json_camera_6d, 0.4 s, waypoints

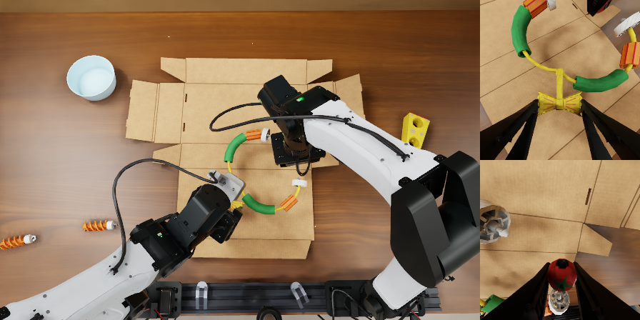R 127 -8 751, 13 26 96, 98 -16 -9, 33. L -29 95 730, 39 -20 90, 82 52 -24, 61. Camera 788, 0 -30 -95
{"right": {"position": [0.127, -0.008, 0.751], "rotation": [-0.130, -0.953, 0.274, 0.983, -0.160, -0.090], "gripper": 0.033}, "left": {"position": [-0.029, 0.095, 0.730], "rotation": [0.424, -0.827, -0.368, 0.817, 0.525, -0.238], "gripper": 0.061}}

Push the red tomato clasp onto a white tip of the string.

{"right": {"position": [0.127, 0.007, 0.746], "rotation": [-0.143, -0.953, 0.268, 0.982, -0.170, -0.077], "gripper": 0.021}, "left": {"position": [-0.029, 0.095, 0.730], "rotation": [0.424, -0.828, -0.367, 0.818, 0.524, -0.238], "gripper": 0.050}}
